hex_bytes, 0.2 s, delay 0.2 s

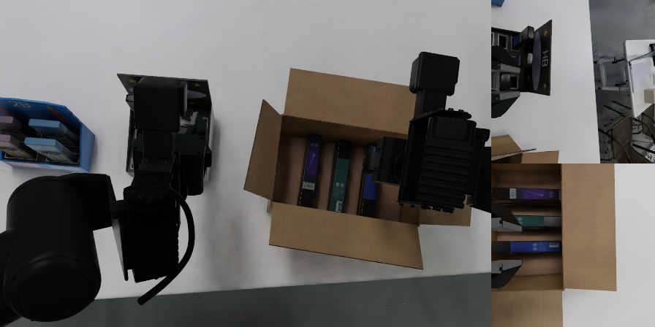R 205 668 156, 3 98 19, 99 1 -17, 35. L -79 610 200, 5 71 71, 100 0 -7, 22. Camera 803, 0 97 24, 100 0 0

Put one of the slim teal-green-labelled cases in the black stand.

7F980281E800800800ADA7E37FC81E800800800E7C
